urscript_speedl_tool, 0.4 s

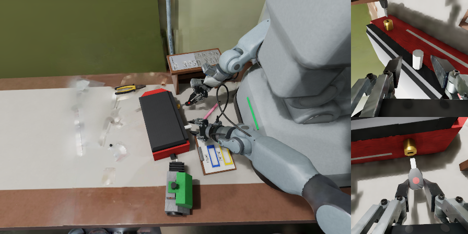R 63 844 637, -55 83 -9, -18 -2 98, 24. L 55 814 473, -59 60 54, 18 75 -64, 47. Camera 911, -1 84 54, 100 1 0

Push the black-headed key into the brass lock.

speedl(in_tool([0.036, -0.007, 0.024, 0.00, 0.00, 0.01]), a=5) # right
rq_move(255) # right
speedl(in_tool([0.001, 0.001, 0.035, 0.00, -0.01, 0.01]), a=5) # left
rq_move(201) # left
